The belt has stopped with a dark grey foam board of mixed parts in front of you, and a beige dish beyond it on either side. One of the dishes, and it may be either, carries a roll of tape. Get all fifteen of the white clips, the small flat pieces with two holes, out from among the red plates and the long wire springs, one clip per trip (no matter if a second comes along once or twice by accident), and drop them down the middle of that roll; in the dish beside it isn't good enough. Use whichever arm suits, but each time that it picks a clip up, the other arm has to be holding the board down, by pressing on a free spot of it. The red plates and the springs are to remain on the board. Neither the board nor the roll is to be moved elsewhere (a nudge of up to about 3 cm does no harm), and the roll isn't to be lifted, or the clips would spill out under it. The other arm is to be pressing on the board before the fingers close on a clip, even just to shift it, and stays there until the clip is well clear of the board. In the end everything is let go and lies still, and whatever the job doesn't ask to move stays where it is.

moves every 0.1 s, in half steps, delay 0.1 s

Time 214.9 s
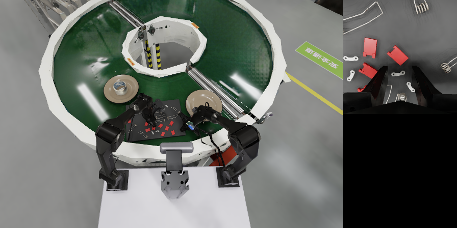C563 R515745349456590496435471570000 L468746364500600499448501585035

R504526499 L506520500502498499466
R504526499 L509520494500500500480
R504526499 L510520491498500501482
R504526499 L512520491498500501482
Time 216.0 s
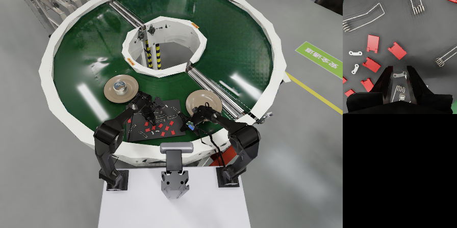C563 R515745349456590496435471570000 L468741364500600500447500585020

R504526499 L506488498
R504526499 L506488500
R504526499 L506490500
R504526499 L504494501
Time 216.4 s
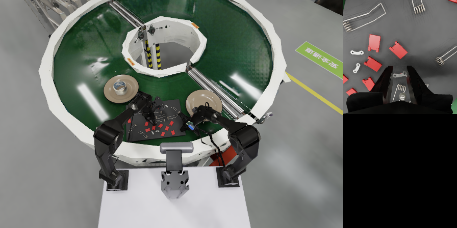C563 R515745349456590496435471570000 L468740364501600500447500585020

R504524499
R504524499
R504524499
R504524499
R504524499 L492490510506498498490
R504524499 L486482518510494499490
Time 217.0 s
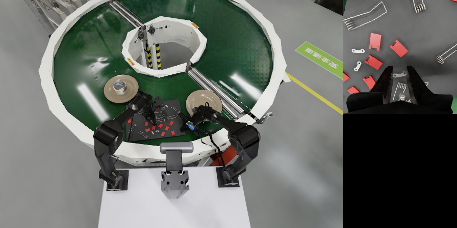C563 R515745349456590496435471570000 L469740364501600501447500585020

R504524499 L465466545516490498490
R504524499 L442454570520488499490
R504524499 L415448600527486499490
R504524499 L399444617529486500490
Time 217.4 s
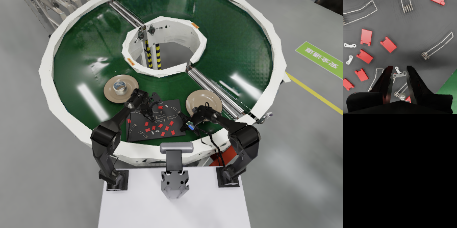C563 R515745349456590496435471570000 L465734370503600508442495581020

R504524499 L389450626529486500490
R504522499 L388456630530486502490
R504522499 L386468629528486503490
R504522499 L386472631528486503490
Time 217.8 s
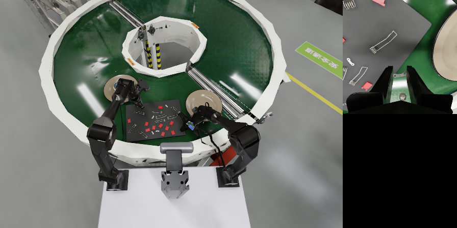C563 R515745349456590496435471570000 L448725390503597523434485574020

R504524499 L387472633530486502490
R504522499 L386470635534486501490
R504522499 L394474628534486501490
R504522499 L403476622533486499490
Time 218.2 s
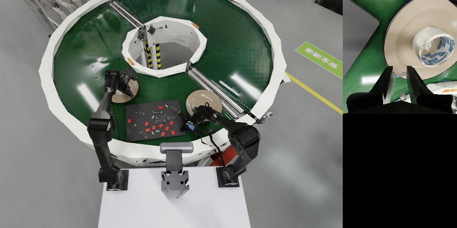C563 R515745349456590496435471570000 L430723409500594534428477565020

R504522499 L424482602531486500490
R504522499 L440486583529488500490
R504522499 L461484561529490500490
R504522499 L472480549529490498490
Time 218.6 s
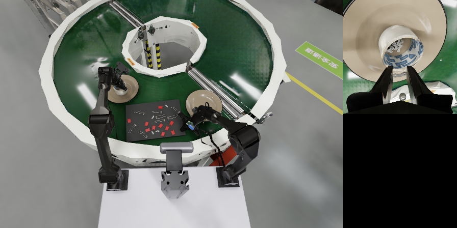C563 R515745349456590496435471570000 L419726422498591542423472557020

R504522499 L481470536525492499514
R504522499 L487466528521494501512
R504522499 L499464511515504502500
R504522499 L508464498509512504491
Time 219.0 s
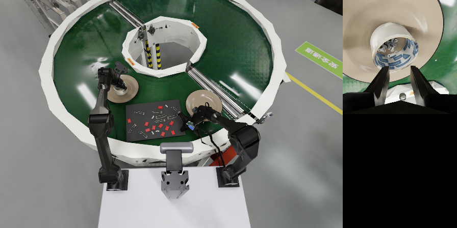C563 R515745349456590496435471570000 L418727424497589545421470553030

R504522499 L533466470504520507491
R504522499 L558464447500526508495
R504522499 L587472416496530509500
R504522499 L602482402494534508500
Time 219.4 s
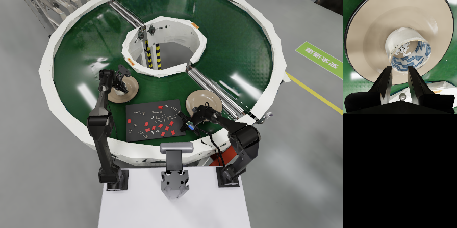C563 R515745349456590496435471570000 L424727416500592540427472562022

R504522499 L605492392492538510500
R504522499 L603498393492540510500
R504522499 L603504391492540510500
R504522499 L602510389491542511500
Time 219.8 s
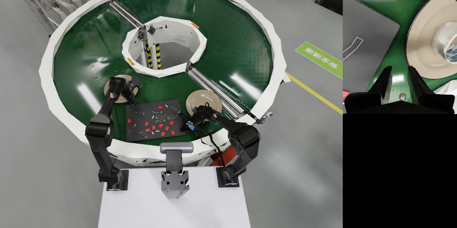C563 R515745349456590496435471570000 L442727395504595529442478579022

R504522499 L602518387489542511500
R504522499 L601524383484542511500
R504522499 L600532379482542511500
R504522499 L597538378482540511500
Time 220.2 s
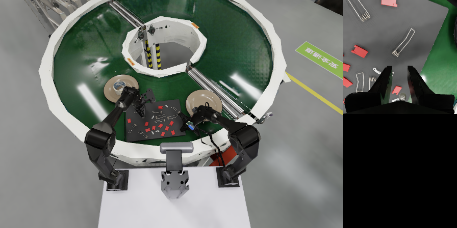C563 R515745349456590496435471570000 L460730375506598519463484591022

R504522499 L589544386482538511500
R504524499 L582548397484534511500
R504524499 L561546419484532511500
R504524499 L543546436484528511500
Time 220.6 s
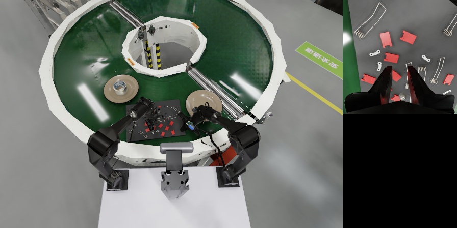C563 R515745349456590496435471570000 L475735356504600509484492598022

R504524499 L522540461486526510500
R504524499 L511538472486524510500
R504524499 L502530483488516508500
R504524499 L499522490491510505500
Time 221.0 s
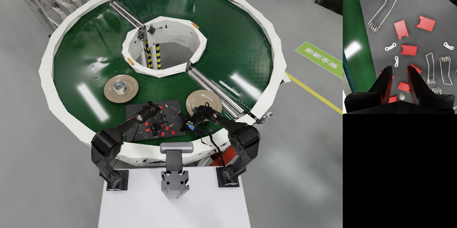C563 R515745349456590496435471570000 L480738349501600503497497600022

R504524499 L498516494495506504500
R504524499 L499514496
R504524499 L499514498
R504524499 L499514498
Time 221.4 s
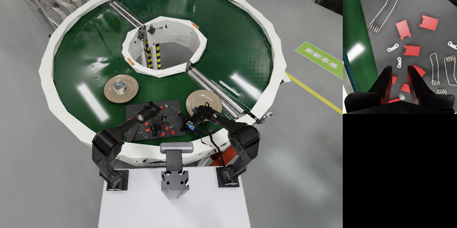C563 R515745349456590496435471570000 L480739349501600502500498600022

R504524499 L499512498
R504524499 L499506498
R504524499
R504526499
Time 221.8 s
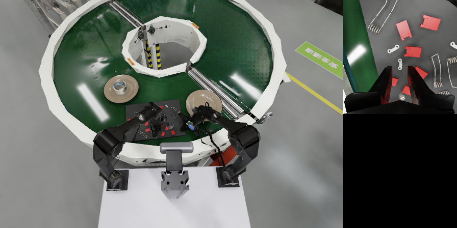C563 R515745349456590496435471570000 L480741348500600500501500600022

R504526499
R504526499 L498514501
R504526499 L500526500500498500500
R504526499 L500532500
R504526499 L501532502
R504526499 L501528502
R504526499 L501524502
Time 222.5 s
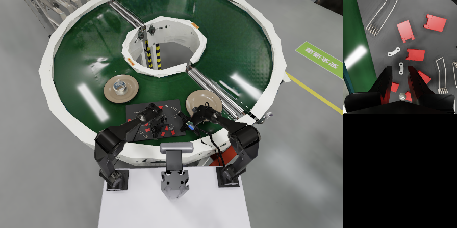C563 R515745349456590496435471570000 L480745348499600500501500600022

R504526499 L499522502
R504528499 L498522501
R504528499 L498520501500498500479
R504528499 L499520502500498500479
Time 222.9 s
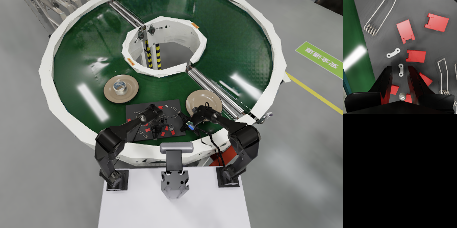C563 R515745349456590496435471570000 L480746349500600501501499600016

R504528499 L498520492498498501492
R504528499 L499520488
R504526499 L499520488
R504526499 L499520488
R504526499 L498482486
R504526499 L496442486
R504526499 L498448486
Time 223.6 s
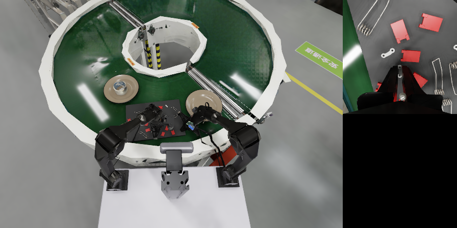C563 R515745349456590496435471570000 L480746349500600501501499600006

R504526499 L500460494
R504526499 L499480498
R504524499 L499490498
R504524499 L500490500
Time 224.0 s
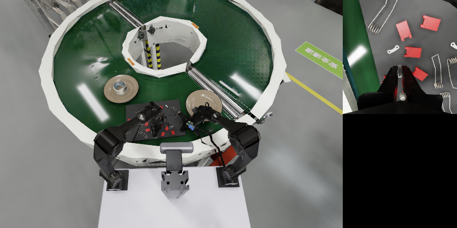C563 R515745349456590496435471570000 L480741348499600500501500600006

R504524499 L500490500
R504524499 L500492500
R504524499 L500494500
R504522499
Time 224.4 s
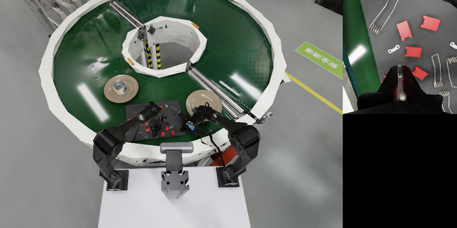C563 R515745349456590496435471570000 L480740348500600500501500600006

R504522499
R504522499
R504522499
R504522499 L492492510504492499496
R504522499 L485482521507484496496
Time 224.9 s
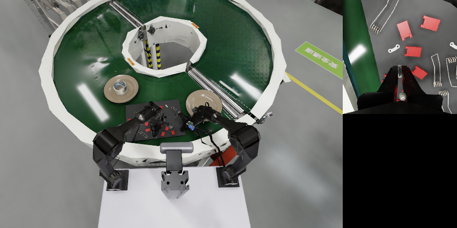C563 R515745349456590496435471570000 L480740348500600500500500600006

R504520499 L462468550511474493496
R504520499 L442458576514470492496
R504520499 L419454607518464491496
R504520499 L405452621521462492496
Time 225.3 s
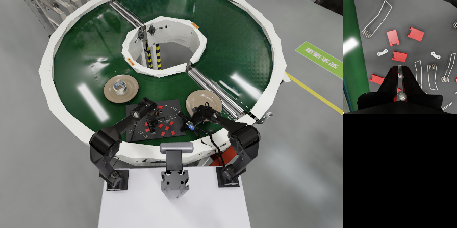C563 R515745349456590496435471570000 L474735356503600506486495599006

R504520499 L395456632523460492496
R504520499 L392460635523460492496
R504520499 L390468638523460492496
R504520499 L391472640524458489496
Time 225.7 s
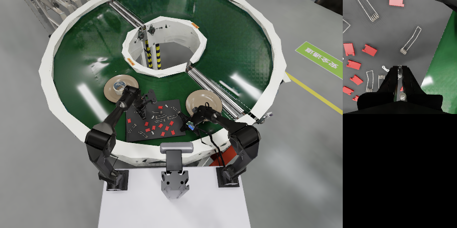C563 R515745349456590496435471570000 L457727376505598518461486591006

R504520499 L392472642526458489496
R504520499 L392472644530456488496
R504520499 L393470645532454487496
R504522499 L393468647534454487496
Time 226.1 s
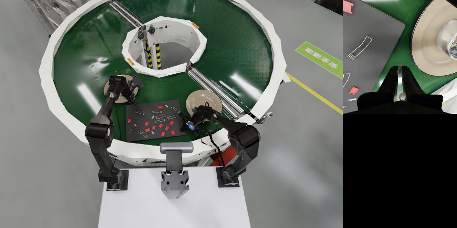C563 R515745349456590496435471570000 L439724397504596529440480577006

R504520499 L399468640534456489496
R504520499 L405470630534458489496
R504520499 L424474608532462489496
R504522499 L437476590530466490496
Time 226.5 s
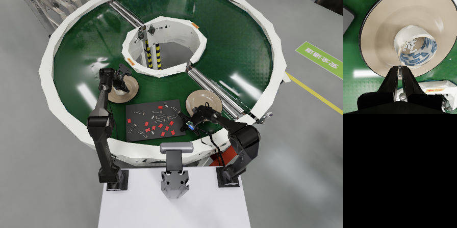C563 R515745349456590496435471570000 L423724417501592539422476557006

R504522499 L460476567529470492496
R504522499 L474472551529472494496
R504522499 L483462538528482496514
R504522499 L488456530523490500513
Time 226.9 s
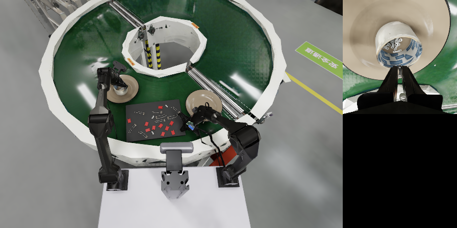C563 R515745349456590496435471570000 L418727424499590544412478542007

R504522499 L503450520519500503528
R504522499 L516446512515504502519
R504522499 L551448496511508501510
R504522499 L583446484508510500500
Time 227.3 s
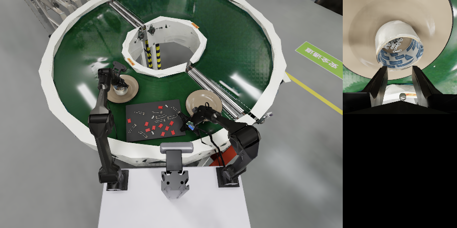C563 R515745349456590496435471570000 L419728424499590544411479540036

R504522499 L618452470505512496500
R504522499 L639460462503514497500
R504522499 L646470456501514496500
R504522499 L646478452501514496500
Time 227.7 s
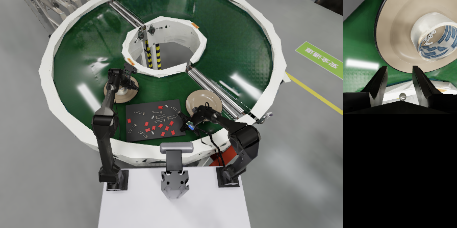C563 R515745349456590496435471570000 L439726417505592539414484548036

R504524499 L644484450499514496500
R504524499 L644488450498514494500
R504524499 L644494450496514495500
R504524499 L643500448496514495500
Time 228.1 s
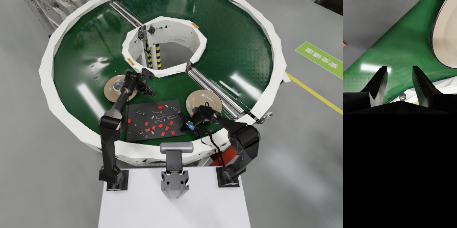C563 R515745349456590496435471570000 L464728406510594531418490556036

R504524499 L632508453498512494500
R504524499 L624514460498512494500
R504524499 L598514471500512492500
R504524499 L580512480500510492500
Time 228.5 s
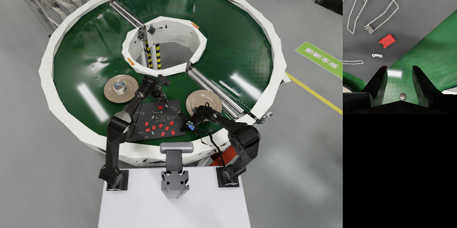C563 R515745349456590496435471570000 L485732396513596524422495562036

R504526499 L554502492502508491500
R504526499 L537494500504508491500
R504526499 L521486507506506492500
R504526499 L513482511507504494500
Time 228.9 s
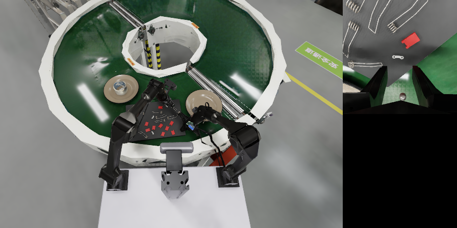C563 R515745349456590496435471570000 L492736392516597519425500566036

R504526499 L509478512509504495500
R504526499 L508478512509502495500
R504526499 L508478512509502495500
R504528499 L508478512509502495500
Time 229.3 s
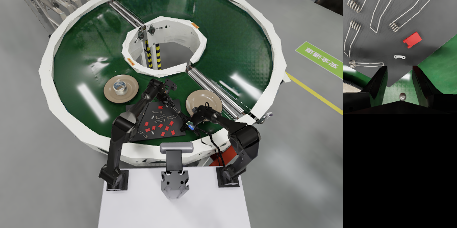C563 R515745349456590496435471570000 L493736392517597518425500566036

R504528499 L508480512509502495500
R504528499 L507482511507502496500
R504528499 L504484507505500496500
R504528499 L503488503
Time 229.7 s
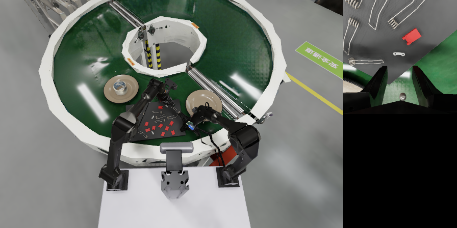C563 R515745349456590496435471570000 L493735393518596520426500567036

R504526499 L501492504
R504526499
R504526499
R504526499
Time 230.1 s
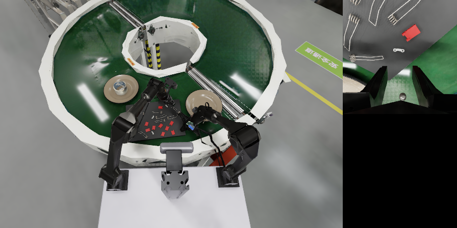C563 R515745349456590496435471570000 L494734394519596522426500567036

R504526499
R504526499 L500516500499500502500
R504526499 L500528500497500503500
R504526499 L500538500495500504500
R504526499 L499550498491500506500
R504526499 L499556496489500507500
